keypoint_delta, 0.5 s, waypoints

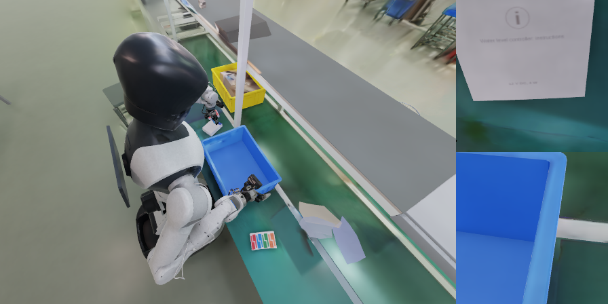R 188 835 304, 80 22 56, 58 1 -82, 120. L -121 961 883, 2 100 2, 74 0 -68, 89. Camera 1054, 0 85 52, 100 0 0

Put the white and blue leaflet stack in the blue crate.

L497515506524500480470501512
